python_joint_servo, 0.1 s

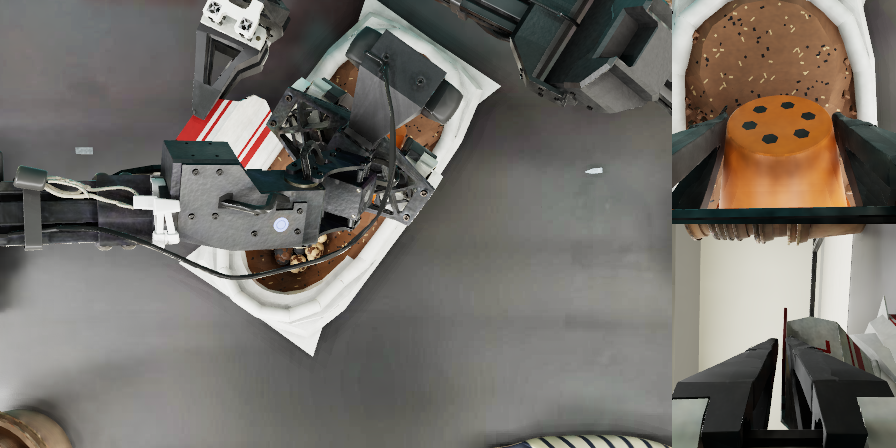R joints -32 69 -53 90 95 -18, 126 126 129, -89 46 1, 1 4 -100, 1. L joints 2 21 3 31 50 -69, 105 -37 120, 41 -31 -86, -58 -81 2, 57. Camera 3 0 868, 1 0 -100, 1 -100 0
right.servo_j([-0.560, 1.205, -0.932, 1.564, 1.654, -0.316])
right.gripper.move(0.001)
left.servo_j([0.040, 0.368, 0.044, 0.544, 0.867, -1.204])
left.gripper.move(0.057)

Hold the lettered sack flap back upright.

right.servo_j([-0.556, 1.210, -0.929, 1.550, 1.657, -0.325])
right.gripper.move(0.000)
left.servo_j([0.038, 0.411, 0.070, 0.524, 0.845, -1.190])
left.gripper.move(0.016)
